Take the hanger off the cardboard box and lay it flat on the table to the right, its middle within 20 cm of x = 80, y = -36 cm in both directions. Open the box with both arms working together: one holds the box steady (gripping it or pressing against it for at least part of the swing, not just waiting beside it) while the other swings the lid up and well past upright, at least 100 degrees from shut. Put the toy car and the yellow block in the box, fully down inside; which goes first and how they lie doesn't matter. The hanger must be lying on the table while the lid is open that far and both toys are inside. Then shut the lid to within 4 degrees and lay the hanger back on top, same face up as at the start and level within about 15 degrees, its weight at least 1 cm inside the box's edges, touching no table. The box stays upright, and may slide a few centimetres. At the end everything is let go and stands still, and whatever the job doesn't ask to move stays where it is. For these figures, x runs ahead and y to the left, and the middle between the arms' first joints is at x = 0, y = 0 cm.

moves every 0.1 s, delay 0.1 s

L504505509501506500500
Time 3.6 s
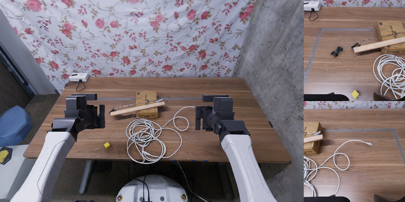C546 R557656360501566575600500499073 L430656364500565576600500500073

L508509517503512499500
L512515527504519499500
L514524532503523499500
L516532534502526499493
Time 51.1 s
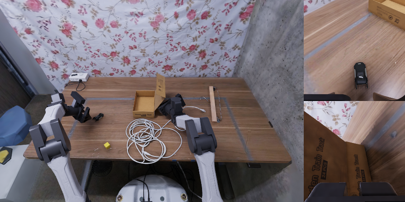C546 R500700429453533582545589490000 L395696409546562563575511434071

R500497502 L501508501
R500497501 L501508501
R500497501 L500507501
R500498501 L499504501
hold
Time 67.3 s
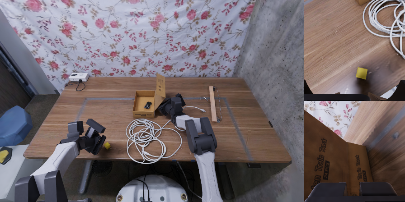C546 R500699430453532582544589491000 L422698356525576560584514447052

L499501495504504500500
L501500497504504500500
L501498500504504499500
L502498502504504499500
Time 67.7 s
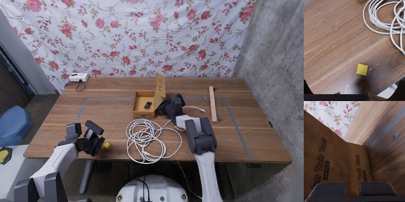C546 R500699430453532582544589491000 L421699355525576560583514447052

L503498502504503499500
L503498502504503499500
L503498502503503500500
L502497503504503500500
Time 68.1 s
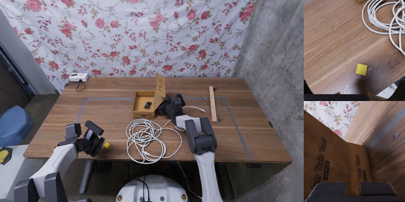C546 R500699430453532582544589491000 L422699354527576559583513446052

L501497504503502500500
L500497503
L499498503
L499499502
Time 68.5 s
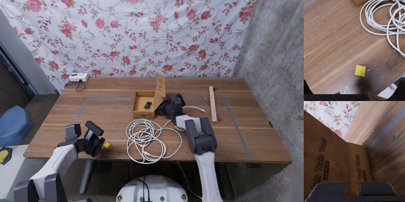C546 R500699430453532582544589491000 L422698355528574561582515444052

hold
hold
hold
hold
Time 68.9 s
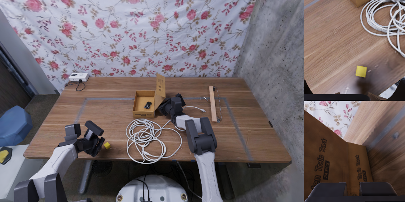C546 R500699430453532582544589491000 L422698355528574561582515444052

L506506505496503500500
L511511510491507499500
L516516515487510498500
L520516518485513498500
L521517512486511498500
L520519506487509498500
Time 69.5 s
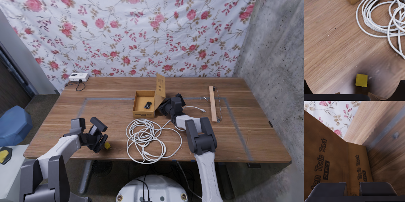C546 R500699430453532582544589491000 L426702363534579551576509436052

L517520500488507498500
L513516498490505498500
L510513499492503499500
L509511500494502499500
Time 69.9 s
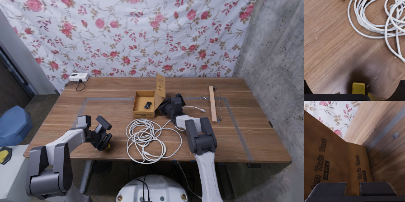C546 R500699430453532582544589491000 L429707364537582544573503432052

L509511501495502499500
L508512502496501499500
L507511504497501499500
L507511506
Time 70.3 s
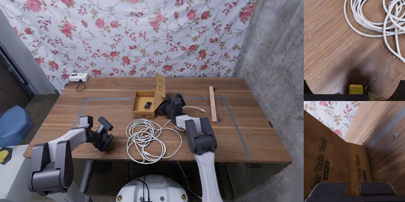C546 R500699430453532582544589491000 L430710363538583541572501431052

L507511506
L507508505
L506506504
L505505503
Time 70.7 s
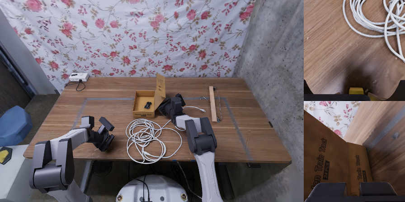C546 R500699430453532582544589491000 L431711364539583541571502430052

L505506502
L505506501
L504504501
L502501502
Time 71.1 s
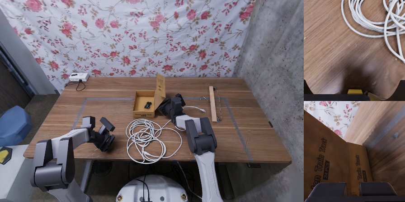C546 R500699430453532582544589491000 L431712364539583540571500430052

L501500503
L501500502
hold
hold
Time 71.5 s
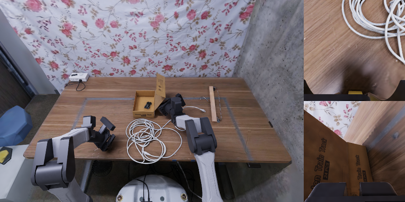C546 R500699430453532582544589491000 L432712365539583540572500430052

hold
L500500500500500501460
L500500500500500501460
L500500499500500500461
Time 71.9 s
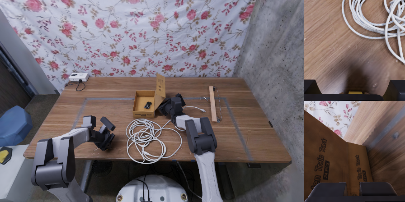C546 R500699430453532582544589491000 L432712365539583540571500430022

L498501499500500500478
L498501499499500500479
L498500499499499500479
L498482502506500501490
L497463504512500502490
L497443507519500502490
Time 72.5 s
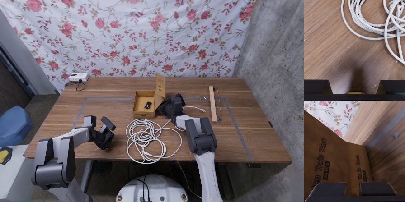C546 R500699430453532582544589491000 L432711366539583541571501430022

L497429509523500503490
L503432513523497501490
L508441518520495500490
L514460528516491497490
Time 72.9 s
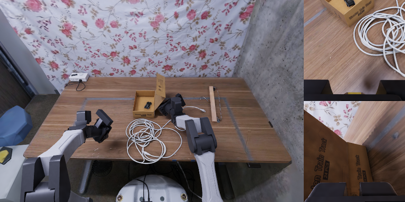C546 R500699430453532582544589491000 L432692370537572559572518433022

L519469537513488496490
L519473543513486494490
L518478548511484493490
L517484548510483493490
